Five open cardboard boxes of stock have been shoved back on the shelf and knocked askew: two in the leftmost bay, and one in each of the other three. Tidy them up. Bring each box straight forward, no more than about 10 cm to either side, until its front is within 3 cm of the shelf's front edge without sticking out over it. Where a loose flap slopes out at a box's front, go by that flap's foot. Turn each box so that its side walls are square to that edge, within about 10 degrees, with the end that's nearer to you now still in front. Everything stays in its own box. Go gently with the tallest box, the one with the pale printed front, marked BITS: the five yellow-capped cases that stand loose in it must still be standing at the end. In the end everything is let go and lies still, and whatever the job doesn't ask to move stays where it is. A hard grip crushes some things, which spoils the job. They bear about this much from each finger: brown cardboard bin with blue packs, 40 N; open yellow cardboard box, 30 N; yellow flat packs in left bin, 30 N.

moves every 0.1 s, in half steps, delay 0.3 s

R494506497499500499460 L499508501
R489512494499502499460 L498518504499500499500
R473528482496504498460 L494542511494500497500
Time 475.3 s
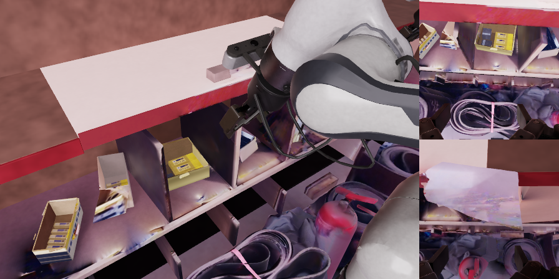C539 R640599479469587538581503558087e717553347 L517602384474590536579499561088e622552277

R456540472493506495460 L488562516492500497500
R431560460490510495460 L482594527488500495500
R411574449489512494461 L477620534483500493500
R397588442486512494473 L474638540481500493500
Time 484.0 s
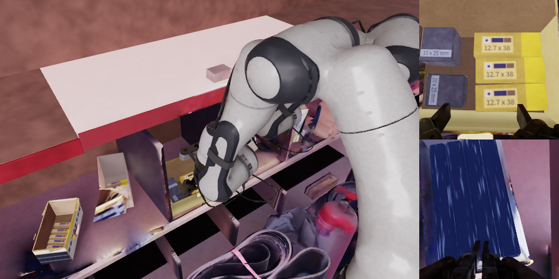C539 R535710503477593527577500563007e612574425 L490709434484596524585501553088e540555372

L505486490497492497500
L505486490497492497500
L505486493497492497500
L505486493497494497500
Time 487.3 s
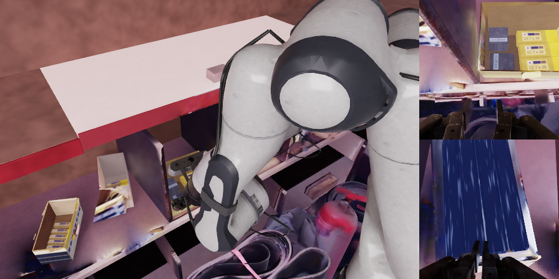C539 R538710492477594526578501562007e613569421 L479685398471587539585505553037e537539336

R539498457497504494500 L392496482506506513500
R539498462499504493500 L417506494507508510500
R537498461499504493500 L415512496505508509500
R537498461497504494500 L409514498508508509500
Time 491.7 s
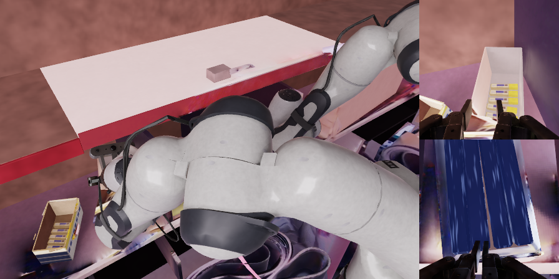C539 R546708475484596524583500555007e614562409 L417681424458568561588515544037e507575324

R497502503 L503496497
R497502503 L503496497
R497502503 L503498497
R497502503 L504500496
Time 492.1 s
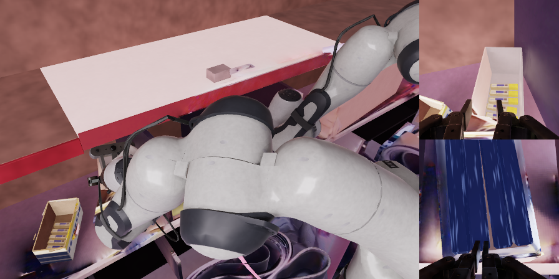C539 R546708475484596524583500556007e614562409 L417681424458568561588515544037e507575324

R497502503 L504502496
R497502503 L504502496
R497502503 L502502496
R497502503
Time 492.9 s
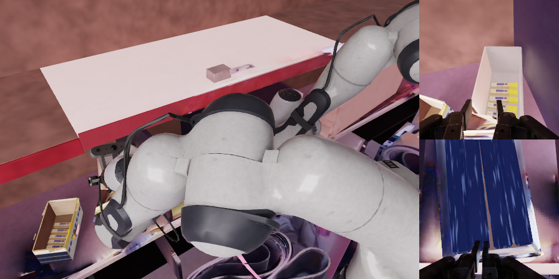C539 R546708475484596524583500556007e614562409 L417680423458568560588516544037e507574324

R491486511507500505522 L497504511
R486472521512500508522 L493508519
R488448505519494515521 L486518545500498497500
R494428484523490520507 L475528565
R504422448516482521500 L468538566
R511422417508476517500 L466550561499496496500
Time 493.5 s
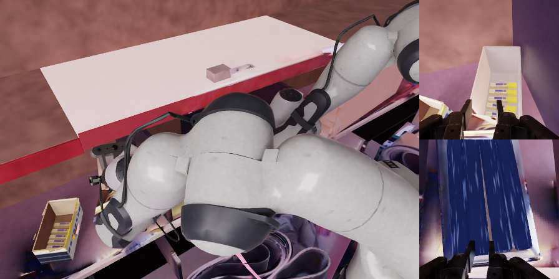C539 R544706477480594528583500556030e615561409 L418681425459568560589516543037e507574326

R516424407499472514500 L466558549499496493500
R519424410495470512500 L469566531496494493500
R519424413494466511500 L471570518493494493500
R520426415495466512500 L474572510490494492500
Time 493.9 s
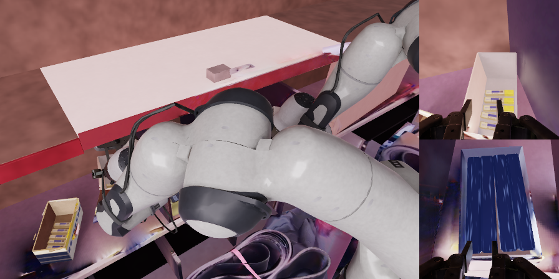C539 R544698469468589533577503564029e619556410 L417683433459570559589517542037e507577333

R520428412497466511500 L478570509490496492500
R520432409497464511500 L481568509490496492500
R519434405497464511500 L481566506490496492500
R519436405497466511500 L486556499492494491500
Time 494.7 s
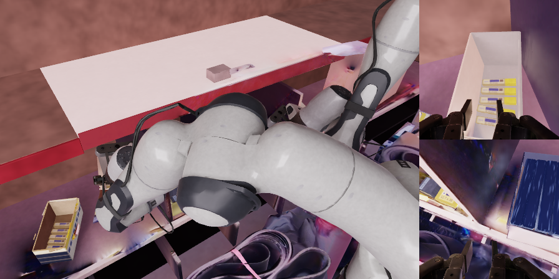C539 R546682444449584516549513586029e637541420 L415695433461577551589518541037e506582340

R523438406494472511500 L520516468495492488500
R528438405494470511500 L533510462495490486500
R533440408495470510500 L539508454494490484500
R532452425495476507500 L539504457495490486500
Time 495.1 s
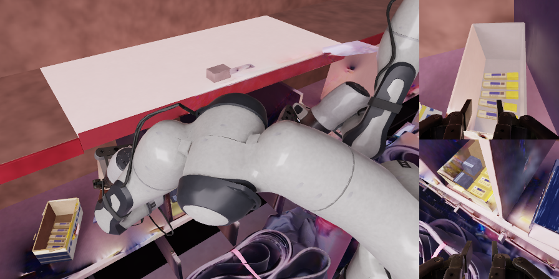C539 R547674431442581505532517593029e645537422 L415697430461578549589517543037e507581340

R547462442497478503500 L545504451494490484500
R559470452499476499500 L551506443492488483500
R578486476500480494500 L555506442494488481500
R595504501505484490500 L560506441494488481500
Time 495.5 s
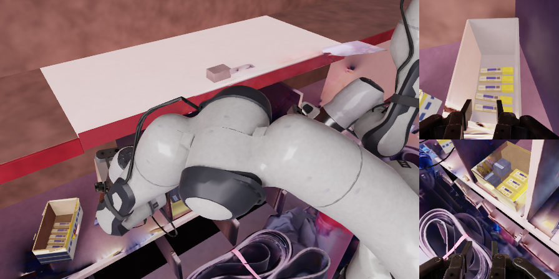C539 R550667419438578494515520597029e651534424 L419696426462580546587514546037e508576339

R582510510505490488500 L552508450495490483500
R581518518506494486500 L549510456494490484500
R578522527507496483500 L547510460495492486500
R585528534509498481500 L549510461497492484500
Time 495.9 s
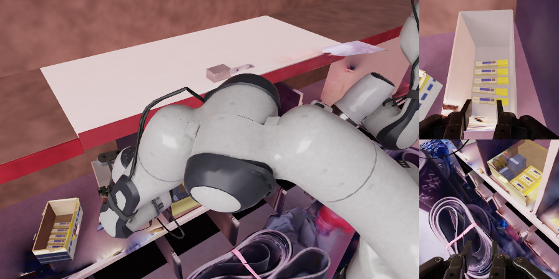C539 R560667417439578487503519598029e657532425 L424695419464583543586510550037e510570338

R566520529508500485500 L540512469495492486500
R571520533508500485500 L541510468495492486500
R577524535509498483500 L543510470497492484500
R588530544511498482500 L546510464497492484500
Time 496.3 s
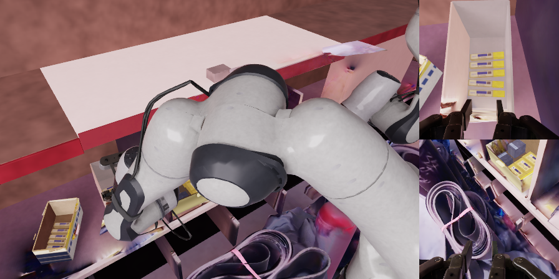C539 R570671422445582487501516599029e662532427 L428695415466585541584508553037e512566336

R570522539508502485500 L541512468497494484500
R575524538508502485500 L541512471497494484500
R579526539509500483500 L540510472497496484500
R588530544511498482500 L541510471498496486500
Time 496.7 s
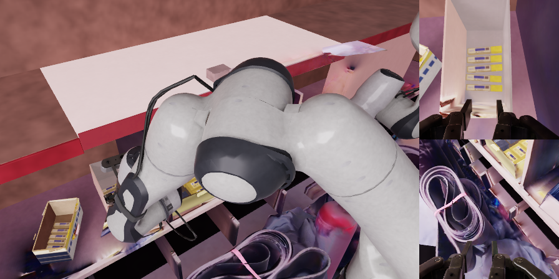C539 R580675427450586488498513599029e665532429 L431694412467586540583506556037e514563335

R570522536508500485500 L537510478496498487500
R572524541508502485500 L534508478496498487500
R573526545508500485500 L532504479498500489500
R579530552509500483500 L532502479498500489500
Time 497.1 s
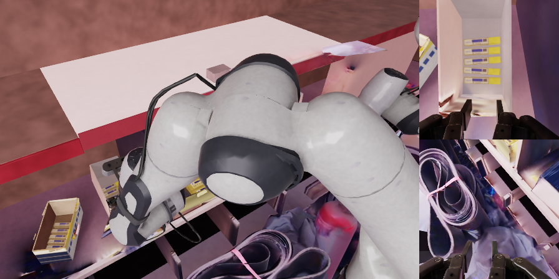C539 R590679432455589489496510599029e668532431 L434694408469587539582504557037e515561333

R561524544508500488500 L529502482498500489500
R561526547509500486500 L526502484496502490500
R566530546508498485500 L525500489498502491500
R577536549509498483500 L522498491498504491500
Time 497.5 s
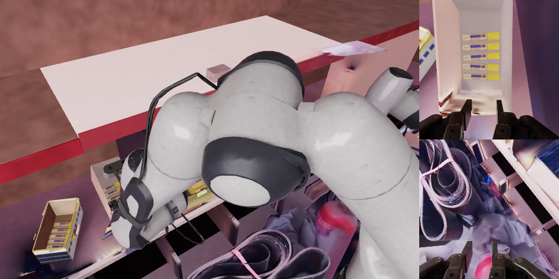C539 R600682437461592492494507600029e671532432 L436693406471588538582502558037e516559331

R559530541506500486500 L520500493497504494500
R557532540506500486500 L519502494497504494500
R562536539505498485500 L517504495497504494500
R571542543507496483500 L516506497497504494500
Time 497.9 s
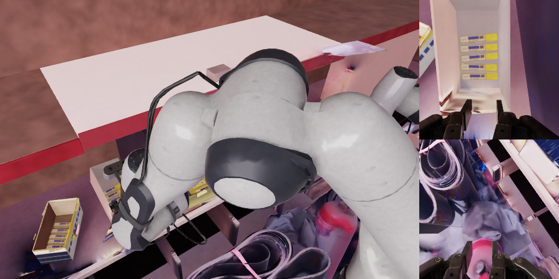C539 R610686443466594495492503600029e672532433 L437692404472588538581501558037e516558329

R555536537506498486500 L513506496497504494500
R559538538506498486500 L513508496497504494500
R566542540507496483500 L511506498499502496500
R580544547507494483500 L510506499
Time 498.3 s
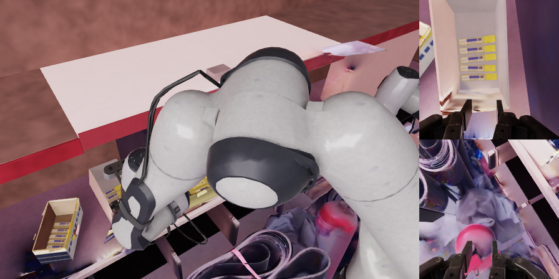C539 R619689449472596497490500600029e672533435 L438692404472588538582501558037e517557329

R566538540506494486500 L508506500
R564538542506494486500 L507506502
R571540543508492485500 L504504502
R581540548508492485500
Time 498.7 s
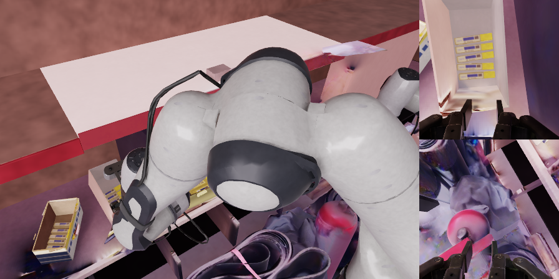C539 R628694454477597500489498599029e672534438 L439692404474589537582501557037e517557328

R582538558509498486500
R580536565511504488500 L494500503
R560524570512512495500 L494498503
R538514568513518502500 L494498503
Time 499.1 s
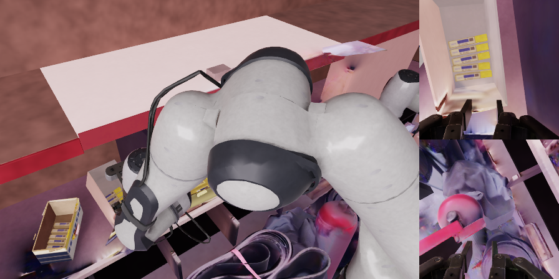C539 R637698460483598503487495599029e675536441 L440693403475589537582500557037e517557328

R505498565512528511500 L494498503
R481486566512536516500 L494498503
R465478566513542521500 L494498503
R455474567514544522500 L494498503
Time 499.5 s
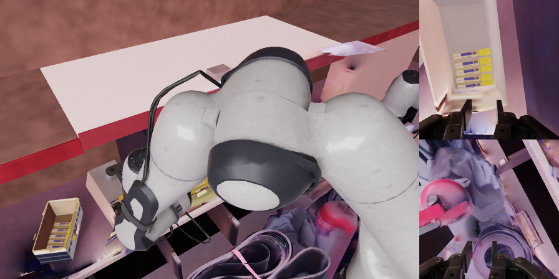C539 R643699469484598510494489599029e683537443 L440693403475589537582500557037e517557328

R453472567514546525500 L494498503
R451472568513546526500 L494500503
R451472568514548528500 L494500503
R450472570514548528500 L494500503
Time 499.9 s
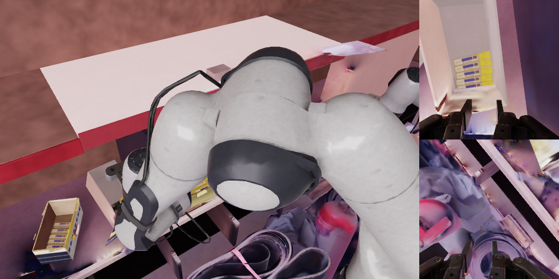C539 R637694477477595520515483597029e694538443 L440693403475589537582500557037e517557328

R447470569513548529500 L497500503
R446468568514548530500
R446466568514548530500
R446464568515548532500
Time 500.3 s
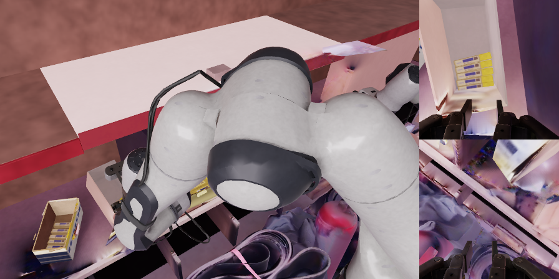C539 R630689486472590532539480590029e703540442 L439693404474589537582500557037e517557328

R444462567515546532500
R446462565515546532500
R444462564514546533500
R444460564515548535500
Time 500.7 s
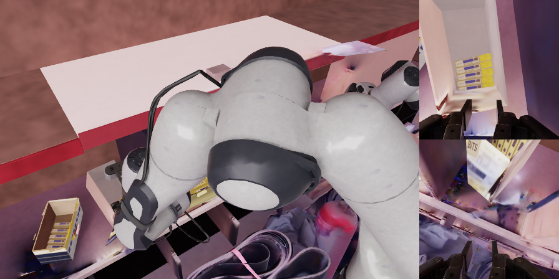C539 R623684495470584545560481577029e710543444 L439693404474589537582500557037e517557328

R443458565515548535500
R444456564517546533500
R455466549513534526500
R455470546511530525500
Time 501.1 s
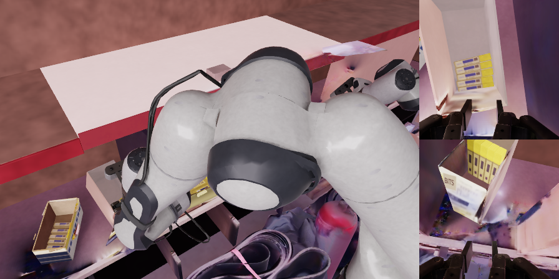C539 R616679504471577557578485560029e715548447 L439693404474589537582500557037e517557328

R459472545510528523500
R458470546512528522500
R463474539512522519500
R464476535510520518500
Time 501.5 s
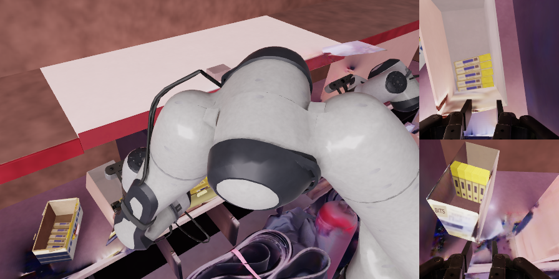C539 R612676509474572564588490547029e717552450 L439693404474589537582500557037e517557328

R469478531509518516500
R471478531509518516500
R473480530509516516500
R474482528508516515500
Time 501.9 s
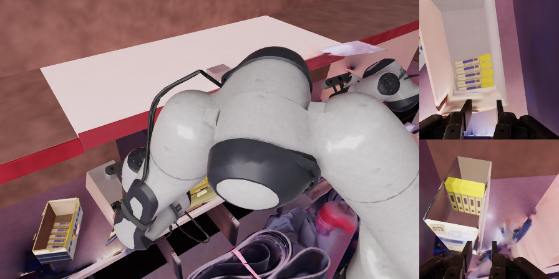C539 R609673512476569568592493539029e716554452 L439693404474589537582500557037e517557328

R475482526508514515500
R475480526506514513500
R478482523506512513500
R481484520505510512500
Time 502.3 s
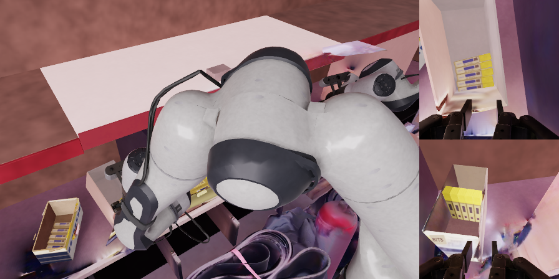C539 R607672514477567571594495534029e715555454 L439693404474589537582500557037e517557328

R482488516504508510500
R484490515505508509500
R485490513505508509500
R485490513505508509500
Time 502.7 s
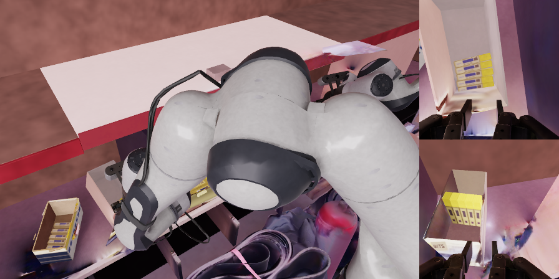C539 R606671515478566572595497533029e715555455 L439693404474589537582500557037e517557328

R485490511504504507500
R490492509503502506500
R495494507
R500498506
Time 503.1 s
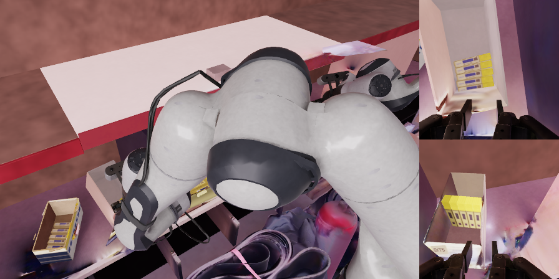C539 R605671516478565573595499530029e714556455 L439693404474589537582500557037e517557328

hold
hold
R504502499
R504502499
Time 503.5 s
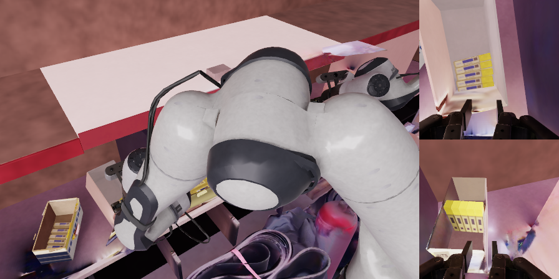C539 R604670517477564574596500529029e714556456 L439693404474589537582500557037e517557328

R504502499
R504502499
R504502499
R504502499
R504502499
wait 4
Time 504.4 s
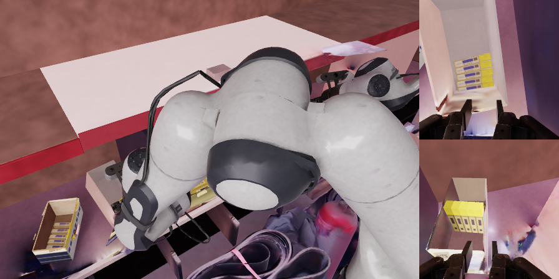C539 R604670518477564574596500529029e714556456 L439693404474589537582500557037e517557328

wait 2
R498504504 L496498501500498497490
R495508512 L491498502502496496490
R488516532500498500500 L486496505503490494490
R479524548 L483500505503486492500
R472532558500496500500 L483502505503484492500
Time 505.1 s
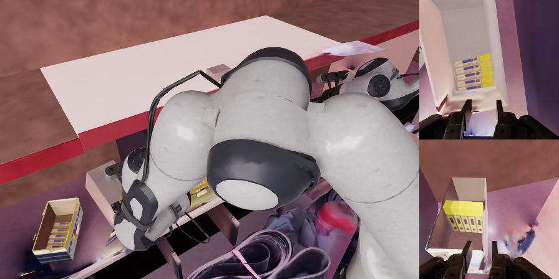C539 R605670518478564574596500529029e714557456 L439693404474589538582500558027e517557328

R466538561 L484502506502482490500
R462542556 L486504505502480493500
R463542552 L488506505500480494500
R468530539 L494506503497486497500
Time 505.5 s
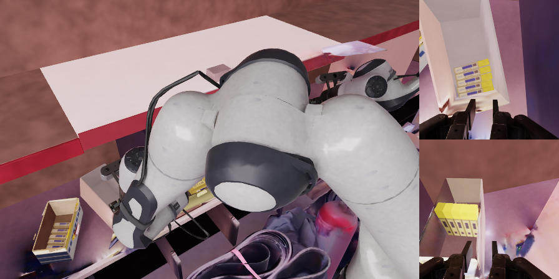C539 R605674524477563574596500529029e713560459 L436692405473588538577496564026e516558329

R474522531 L494508503496486498500
R477516526 L494510500494486500500
R482510519 L494520500490488504500
R484506515 L497526497486490505500
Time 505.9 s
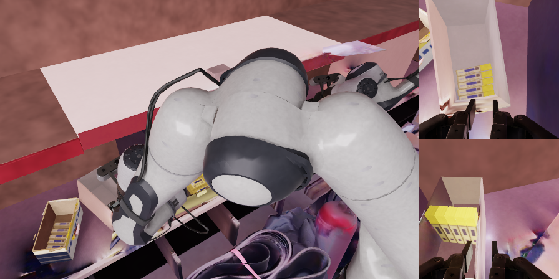C539 R602679529477563574596501529029e711565464 L434692407471588537571493570026e516558332

R484504512 L504530499487494504500
R485502511 L510536496487500501500
R484502509 L516542494489506499500
R487502509 L519550494489508497500
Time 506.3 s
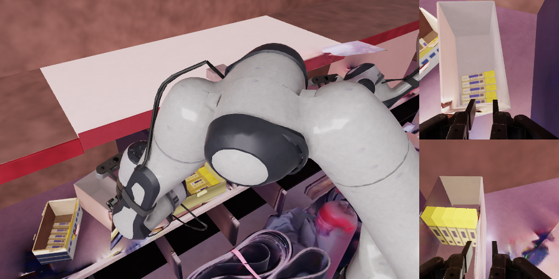C539 R602680531477564574596501529029e710567465 L431692408465587534566498575026e518558339

R491502505 L522552494489510497500
R497502503 L520558495489512497500
L520562495489516497500
R504502499 L522562494489514497500
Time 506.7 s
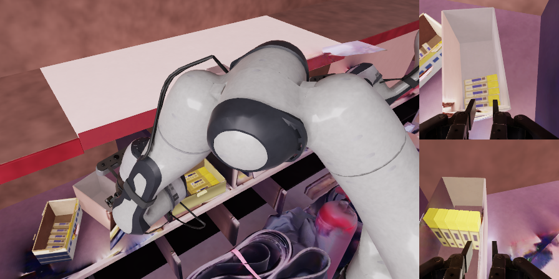C539 R600680532476563574595500531029e709567466 L429691409463587532567501574026e519558343

R503502497 L522562494490512495500
L523562493490510495500
L525562491490510495500
L525562491490510495500
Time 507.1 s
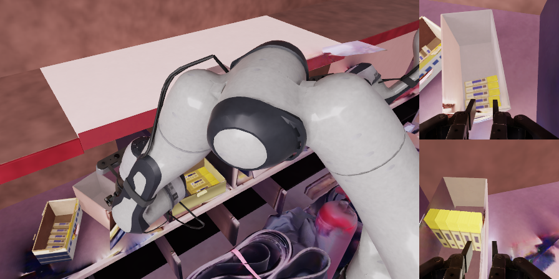C539 R599680532476563574595500531029e709567466 L429691409463587532568503573026e519559344

L526562490492510494500
L526562490490510492500
L526562490490510492500
L526562490490510492500
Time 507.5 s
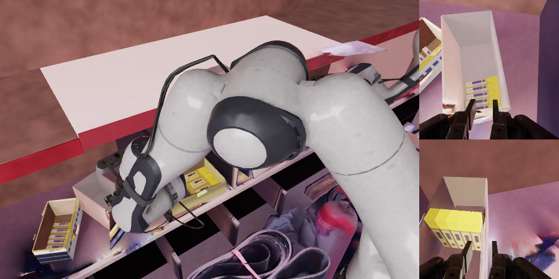C539 R599680532476563574595500531029e709567466 L429691410462587532569503573026e519559344

L526562490490510492500
L526562490490510492500
L526562490490510492500
L526562490490510492500
L526562490490510492500
L526562490490510492500
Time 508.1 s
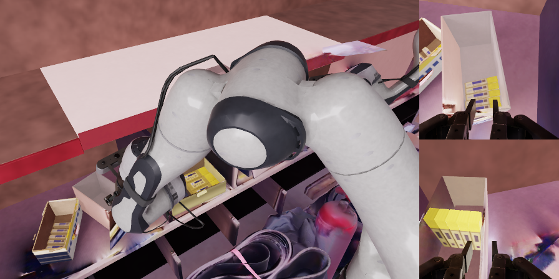C539 R600680532476564573595500531029e709567466 L429691410462587532569503572026e519559344

L526562490490510492500
L526562490490510492500
L526562490490510492500
L526562490490510492500
L526562490490510492500
L527562489490508492500
L527564489490508492500
L527562489490508492500
L527562489490508492500
L527562489490508492500
R501498499500500500470 L522550491492508494510
R501498499500500500470 L517536492493506495510
R501498501500500500472 L510516496497504497510
R501500501500500500488 L507494502499502499500
R500500500500500500495 L495488510507500499500
R500500500500500500495 L484480515516500499500
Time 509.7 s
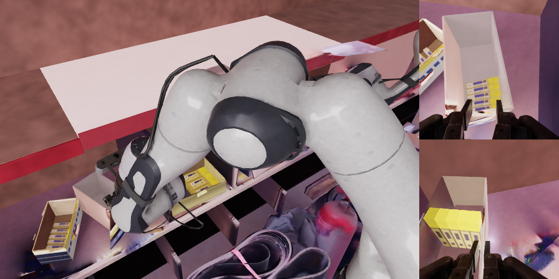C539 R600680532476564573595500531004e709567466 L428691409462587532569503573036e519559343

R500496500500500500495 L469478520524500500500
R499494501 L455480522530500503500
R502490496500496500495 L444484524532502506500
R503486492500492500495 L442488528534502507500
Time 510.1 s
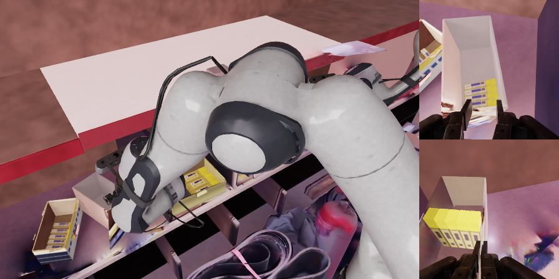C539 R600680532476564573595500531004e709567466 L428690411463586536568498574037e517560340

R511486482500482500495 L447500531531504507500
R516484472501472501495 L455510530525506507500
R522484464504466502495 L466528528517506507500
R525484462504462502495 L476540524508506506500
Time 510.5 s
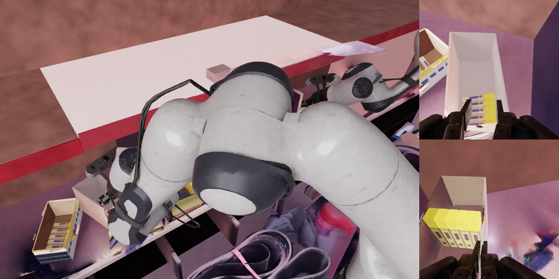C539 R600680531475565572594500533004e711567465 L422688413462579548565486574037e511567330

R526486463506466500495 L483546523504508507500
R524488467507470499495 L488546522501508507500
R520490474507478499495 L495532512498508507500
R514492479507484499495e522496483 L508528503496508504500
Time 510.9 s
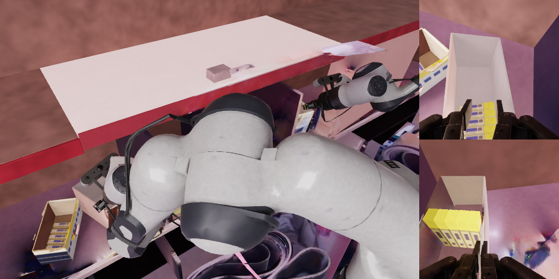C539 R604680526463565566588502548004e718567461 L419695415462576553564480574037e507575325

R506492486507490499495e519500488 L519530494491514502500
R502492487506492500495 L529530487487518501500
R496492490506494500495 L536532481483522499500
R493492493504494502495 L542532475479526497500
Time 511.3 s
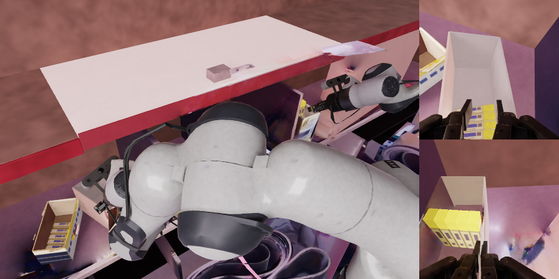C539 R607680523459565564584501554004e723567459 L418696416461575554565481573037e506578326

R492492494504494502495e523524498 L548530470476526495500
R492494494504494502495e526528498 L554530465474528492500
R492494494504496502495 L557528459472526490500
R493496498 L560528456471526491500
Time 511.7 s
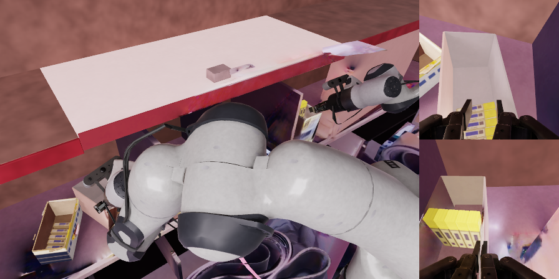C539 R608680522459565564584500554004e724568458 L419696416463576553571486569037e506578325

R492496500e525534501 L563526454472526493500
R493496501e523530501 L563524451472526493500
R494498500 L560522454476522495500
R496498501 L556522455476516495500
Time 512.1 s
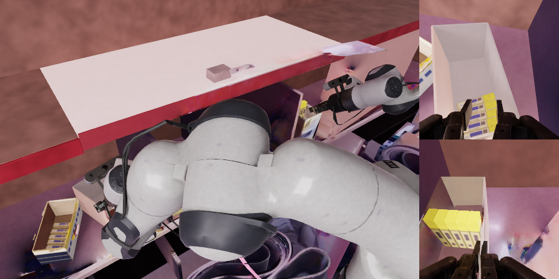C539 R608680522458564564583499556004e727570457 L422697414469581550577491563037e507576324

R497498503 L555520453478512496500
R497498503e513518499 L552520453476512495500
R497498503e513518499 L549520453476510495500
L546520453478508496500
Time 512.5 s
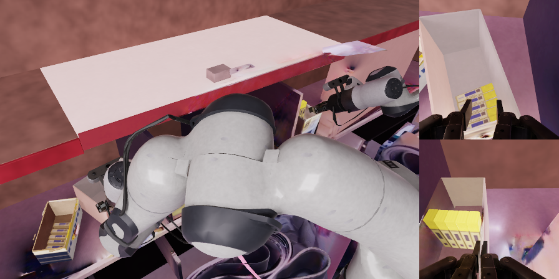C539 R607680521457564564583500556004e729574457 L425698412471583547581494559037e508573324

L544518453478504496500
L539518454479504495500
Re509510498 L536518457480504496500
Re507508499 L533518459483504496500
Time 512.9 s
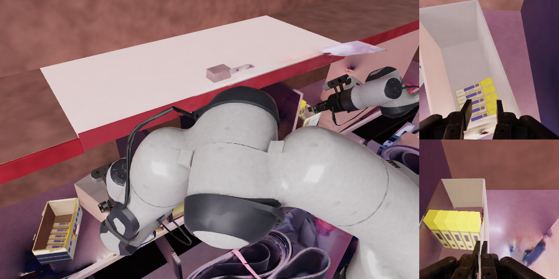C539 R606679522457563564583499556004e731576458 L427698411472585544582497558037e509571326

L532516461485504495500
L529516460486504496500
L529516460488504495500
L529516460488504495500
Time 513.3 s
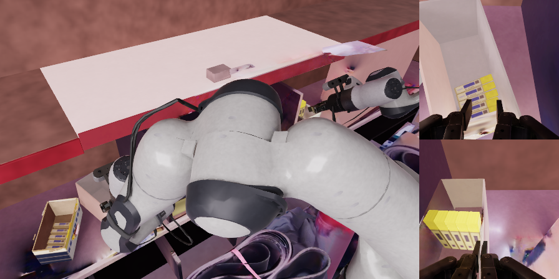C539 R607679522457563564583500556004e732577457 L428698410472586542582498558037e509569328

L529516460488504495500
L529516460488504495500
L529516460488504495500
R504502499 L524514467489502497500
